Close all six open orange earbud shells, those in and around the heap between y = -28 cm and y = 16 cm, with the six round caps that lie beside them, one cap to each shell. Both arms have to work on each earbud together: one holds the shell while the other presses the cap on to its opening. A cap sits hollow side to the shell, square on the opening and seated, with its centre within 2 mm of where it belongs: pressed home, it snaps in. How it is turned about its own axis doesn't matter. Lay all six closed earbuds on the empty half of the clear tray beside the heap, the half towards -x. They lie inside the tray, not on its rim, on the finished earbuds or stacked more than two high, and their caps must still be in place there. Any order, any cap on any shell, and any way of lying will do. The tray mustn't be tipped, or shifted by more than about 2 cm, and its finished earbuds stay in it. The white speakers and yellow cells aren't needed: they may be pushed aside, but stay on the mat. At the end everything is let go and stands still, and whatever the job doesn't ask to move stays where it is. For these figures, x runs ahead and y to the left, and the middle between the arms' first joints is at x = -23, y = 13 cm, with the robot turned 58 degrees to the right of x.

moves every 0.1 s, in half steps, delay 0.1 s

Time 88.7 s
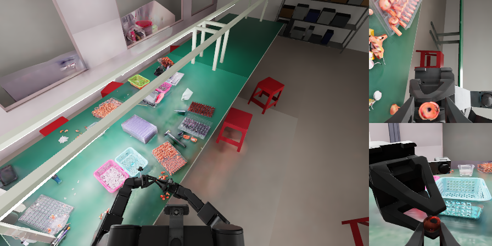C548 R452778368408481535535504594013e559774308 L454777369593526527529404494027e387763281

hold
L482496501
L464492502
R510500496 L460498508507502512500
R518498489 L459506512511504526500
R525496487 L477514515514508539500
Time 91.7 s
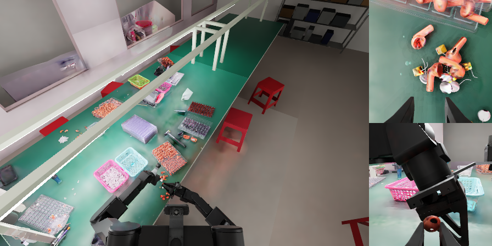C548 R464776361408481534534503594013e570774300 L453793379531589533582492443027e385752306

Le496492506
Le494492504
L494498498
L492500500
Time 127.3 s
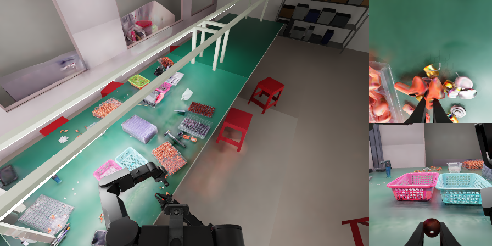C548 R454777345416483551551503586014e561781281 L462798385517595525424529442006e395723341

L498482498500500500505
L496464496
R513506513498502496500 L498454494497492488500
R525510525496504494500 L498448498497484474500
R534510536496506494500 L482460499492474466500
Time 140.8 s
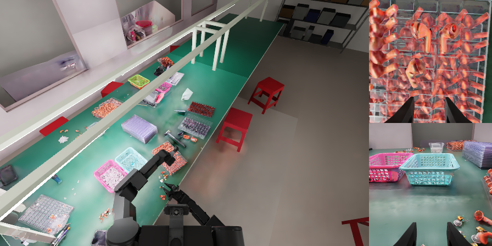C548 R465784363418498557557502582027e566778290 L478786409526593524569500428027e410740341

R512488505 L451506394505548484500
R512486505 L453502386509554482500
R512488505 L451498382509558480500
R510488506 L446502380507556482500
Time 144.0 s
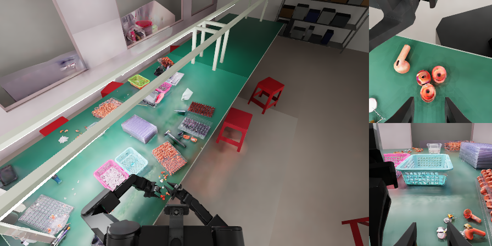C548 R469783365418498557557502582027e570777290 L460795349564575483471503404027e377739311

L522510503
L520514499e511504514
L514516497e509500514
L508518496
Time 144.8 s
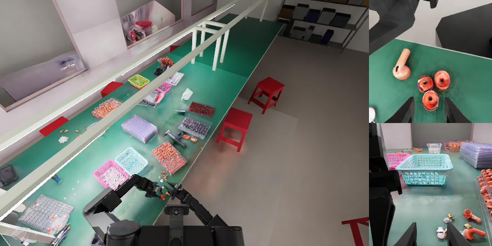C548 R469783365418498557557502582027e570777290 L462797349563575483469504405027e378739313

L510508496
L510508496
L508508496
L502506496
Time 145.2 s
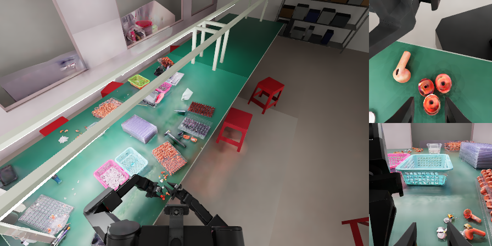C548 R469783365418498557557502582027e570777290 L463798349564575482469504405027e379740314

L500504496
hold
L500494498
L500486496
L500492496
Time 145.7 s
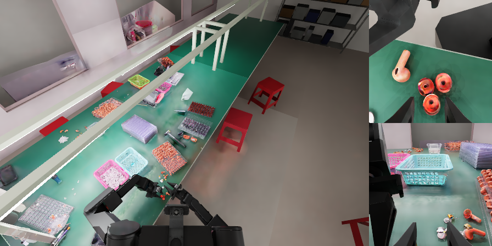C548 R469783365418498557557502582027e570777290 L463798349563576482469504405027e379740314

L502502496
L502506498
L498506498
L500504498
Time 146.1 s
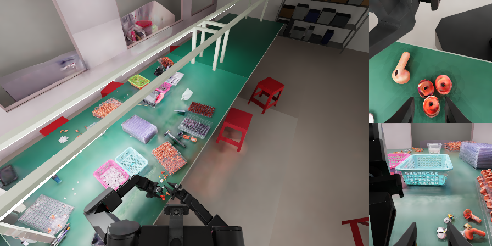C548 R469783365418498557557502582027e570777290 L463798349563575482469504405027e379740314

L500502496
L500502496
L502502496
L500502496
L502502496
L502502496
hold
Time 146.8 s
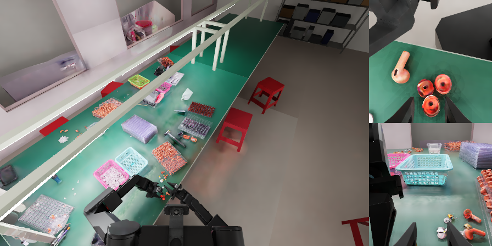C548 R469783365418498557557502582027e570777290 L463798349564575482469504405027e379740314

hold
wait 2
L500500500500500500495
L500500500500500500495
L500500500500500500494
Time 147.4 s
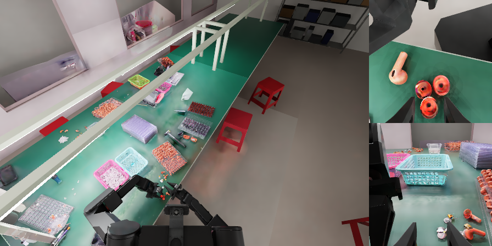C548 R469783365418498557557502582027e570777290 L463799348564575482469503405026e379740314

L500500500500500500494
L500500500500500500494
L500500500500500500494
L500500500500500500494
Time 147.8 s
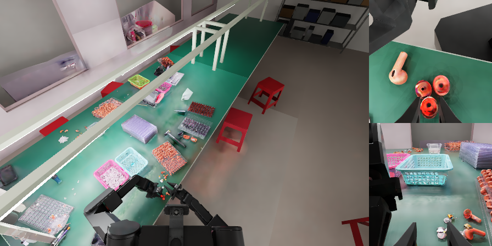C548 R469783365418498557557502582027e570777290 L463799348564575482469503405015e379740314

L500500500500500500495
L500500500500500500495
L500500500500500500495
L496482500500500500507
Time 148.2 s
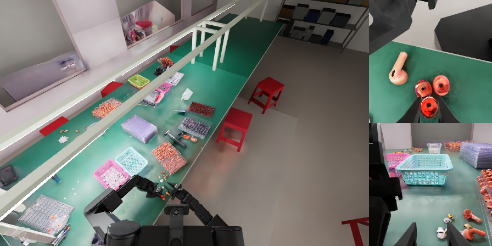C548 R469783365418498557557502582027e570777290 L463799348564575482469503405014e379740314

L490464502
R500498500504488502500 L486456511510508494500
R500496502508474502500 L479454521524512489500
R507506514510468498500 L481458533537516484500
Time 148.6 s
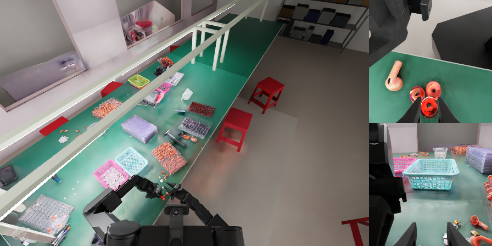C548 R468780364414493551551501586027e570776292 L463795347566573481466506406014e378739313

R515520515512466493500 L487464523541522480500e473478481
R508524510510462496500 L494468508539524474500e469470481
R506520510512460495500 L486476503545530478500
R509520514514460493500 L484474505545530476500
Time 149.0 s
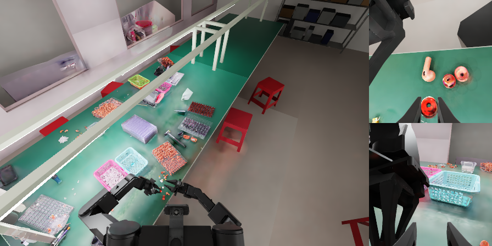C548 R468777365404486524525492596027e574769308 L462789354575566493456541420014e374736310

R511524514516458493500 L486478505547532478500
R511526516514460493500 L486482505545530478500
R507524518512460491500 L486484505543528476500
R501520514510466494500 L480492507541526478500
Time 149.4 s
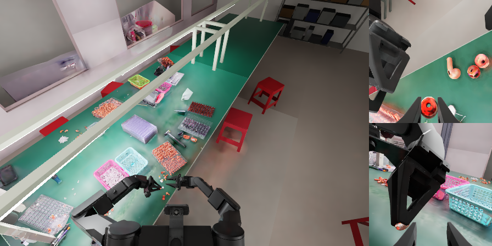C548 R470777366402484491495480598027e573758326 L462782357586551495453575454014e370732307

R488512509510470496500 L475496515541524480500
R482514497506478496500 L473496519543524480500
R480514495502486496500 L475494523543522478500
R480514491500490496500 L479496525537518480500
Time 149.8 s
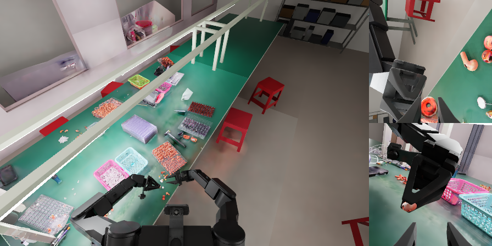C548 R469776368405486472477473593027e567749337 L460779358593536490463593493014e370734306

R477512489500494496500 L487494527533518480500
R478508491 L493496522525514485500
R479508489 L495500524520506491500
R482508491 L501500518510502496500
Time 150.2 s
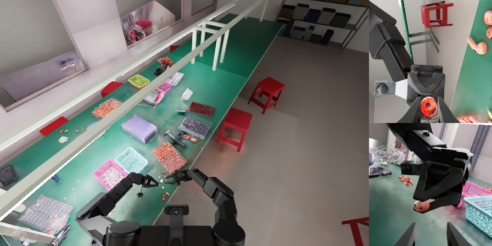C548 R466776367406486469474473593027e564748339 L459777360595526484477596518014e373738307

R483508489 L503500514
R488508491 L502498510
R490508492 L498496508
R492508492 L496496508
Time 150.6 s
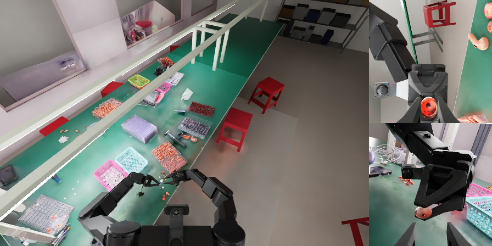C548 R465776366406487469473472592027e563749339 L460777361595525484479595521014e375739308

R492508492 L496496508
R494508492 L496496508
R494508492 L496496508
R494508494 L498496506
R498508496 L498496506
R500506496 L500496504
R500504498 L500496504
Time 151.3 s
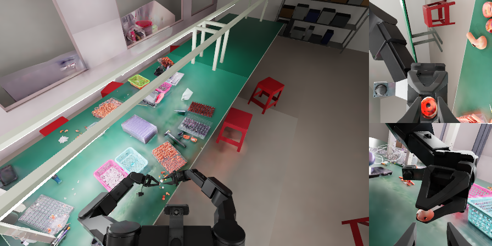C548 R464777366406487469473473592027e562749339 L459778362595525484478595521014e375739308

L500496504
L500496502
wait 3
R498502496
R494502494500502496500
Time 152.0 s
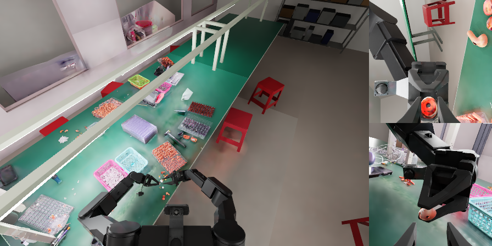C548 R464777366406487469473473592027e562749339 L459777362595525484478595521014e375739308

R490502490
R489496486500500500500
R485494487
R483488489
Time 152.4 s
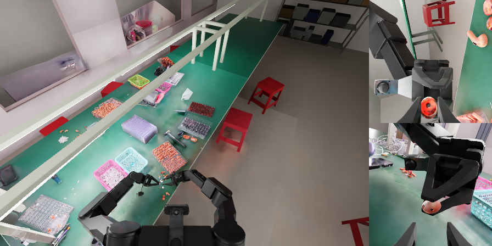C548 R462780365405494469472473592027e562749339 L459777362595525484478595521014e375739308

R479486489498500506500
R479486489498500506500
R486486493496500506500
R492486496496500506500
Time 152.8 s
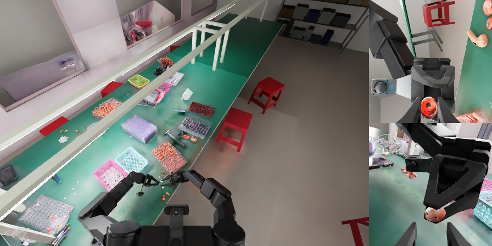C548 R460780364405494469471472592027e561750339 L459777362595525484478595521014e375739308

R496488498498502506500
R498490500
R498490498
R498490498
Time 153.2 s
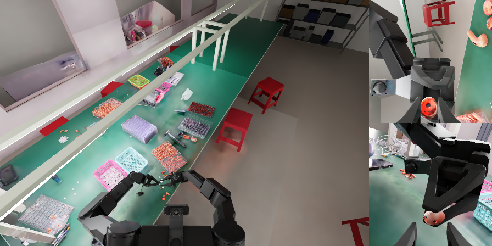C548 R459779364405493469472472592027e561750339 L459777362595525484478595521014e375739308

R498492498
R498496498
hold
hold
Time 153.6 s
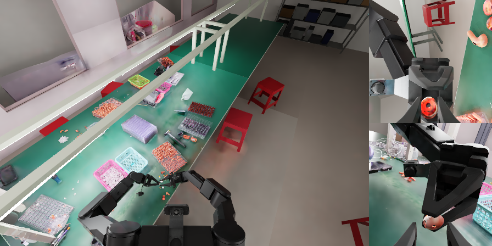C548 R459778364405491469473473592027e561750338 L459777362595525484478595521014e375739308

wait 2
R500496502
R502494502
R500492502
R500492504
R502494504
R502496504
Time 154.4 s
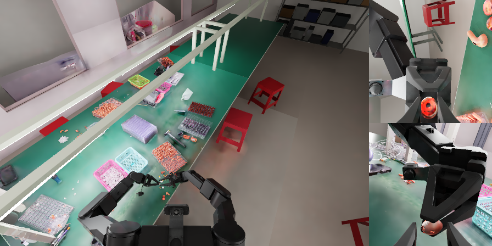C548 R459777363405490470473473592027e561751338 L459777362595525484478595521014e375739308

R502498504
R504500506
R504500506
R502500506
R502502504
R502502502
hold
R502502502500500500495
R502502502500500498495
R502504502500500498494
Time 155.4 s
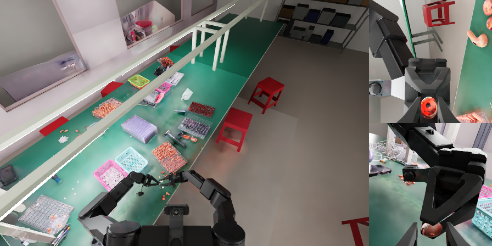C548 R459777363405490469473473592024e561751338 L459777362595525484478595521014e375739308

R502500502500500500494
R502502502500500500494
R502502502500500498494
R502500502500500498495
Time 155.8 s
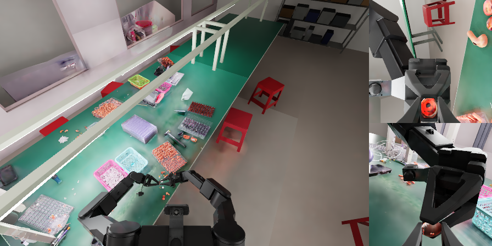C548 R459777363405490469473473592017e561751338 L459777362595525484478595521014e375739308

R500500502500500500495
R500500500500500500507
hold
hold
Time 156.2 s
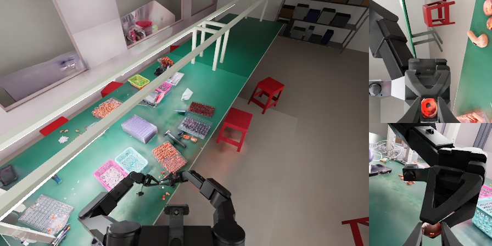C548 R459777363405490469473473592017e561751338 L459777362595525484478595521014e375739308

hold
L500500500500500500514
L500500502500500500513
L500500500500500500508
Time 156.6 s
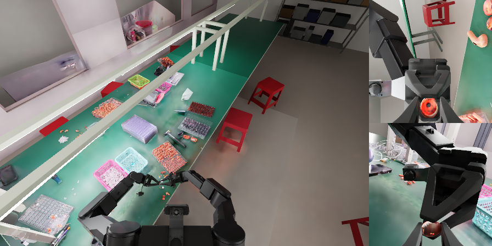C548 R459777363405490469473473592017e561751338 L459777362595525484478595521022e375739308

hold
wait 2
L482498499
L464494498
R506500510500504500500 L464496498508508506500
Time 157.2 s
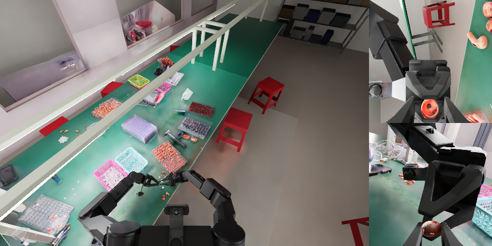C548 R459777363405490469473473592017e561751338 L459777361595526483478595522026e374739308

R513500519500510500500 L470500497515516511500
R519500525500512502500 L496504500521528515500
R529504527498514502500 L512506497525536517500
R533508531498516500500 L528512495527542517500e527482561
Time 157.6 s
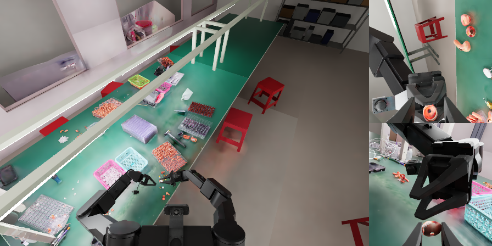C548 R459776366404491473476472593017e561750338 L454777360590535474475591534026e373736309

R536508532498518500500 L538514488527546519500e531476569
R535514528496518500500 L530516491529548525500
R535514528496518500500 L530510491531550521500
R533512525498516500500 L536512488529550521500
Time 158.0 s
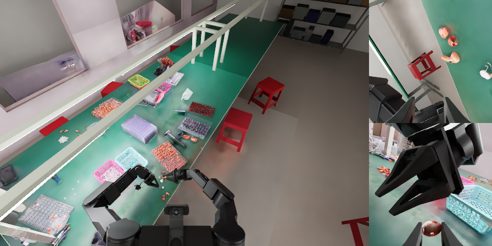C548 R465776374402491485488472595017e566751336 L458780358568558456478574564026e379731322

R531510523498514502500 L537510486529550521500e539462566
R531512521496514500500 L537506486531552519500e539452568
R529512523496514500500 L529506485533554523500
R529512519498512500500 L537508480529552519500
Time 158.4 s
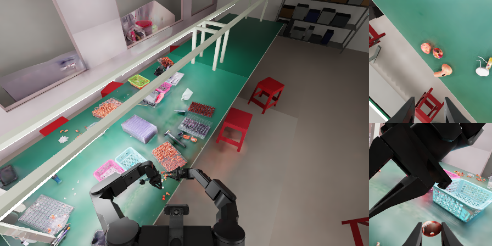C548 R469776379401491494496471596017e568752335 L463783358540579453492554584026e387726334

R527514517496512500500 L541510474527554521500e553470556
R525516515496512500500 L539506480529554521500e557458559
R525518513496512500500 L531500487533556523500
R520516507496508500500 L535506480531554521500
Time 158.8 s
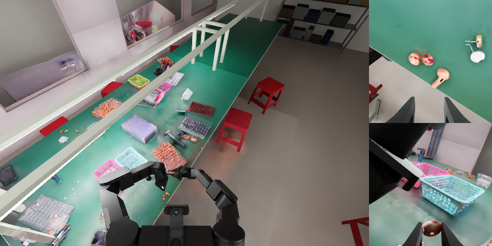C548 R471776383400490499502471596017e570752334 L467785356513591461513537592026e395721343

R516514503 L537512470527554521500e568472545
R512512499 L537508474525552519500e572460549
R512512499 L529500487527550521500
R512510499 L527504485523540515500
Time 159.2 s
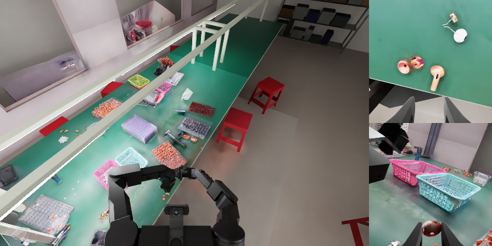C548 R472777384400490502504471596017e570752333 L473787354485598486545519587026e409715352

R512512499 L523512477517536513500e561474527
R510510498 L511518481508524510500e549468524
R506508498 L502518494506514508500
L496524496
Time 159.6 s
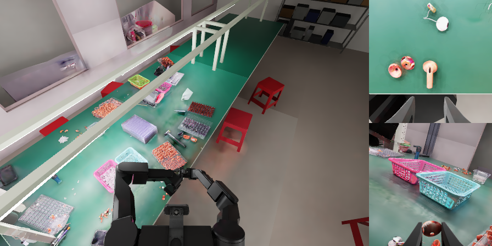C548 R474778384400491503505472596017e571753332 L477789353476597501560514579026e418711356

L491528488e518484507
L493526488e523474511
L488516501500504506500
L502504506
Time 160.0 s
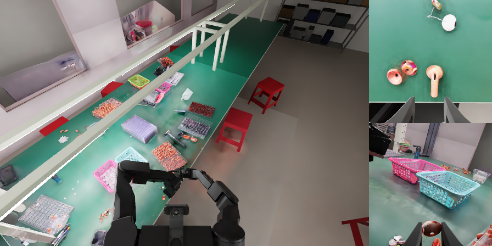C548 R474779384400491503506473596017e571753332 L475793351475597501560515578026e421709358

L502504500e512490503
L502504498e510490504
hold
hold
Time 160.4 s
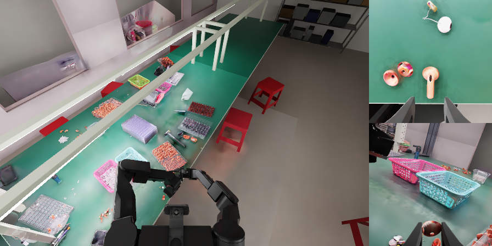C548 R474779384400491503506473596017e571753332 L475794352476597501560514579026e422707358

L502502498
L502502498
hold
hold
hold
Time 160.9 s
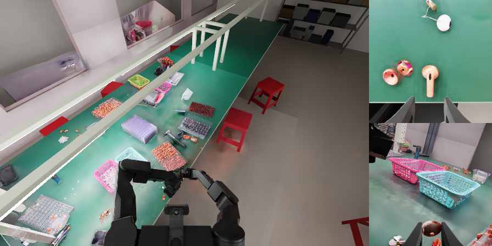C548 R474779384400491503506473596017e571753332 L476794352476597501561514578026e422707358

hold
L500502502494500498495
L500506502488500497495
L498508506488498499492
L500510506488496499495e510492504
L500512504494498498500e508496504
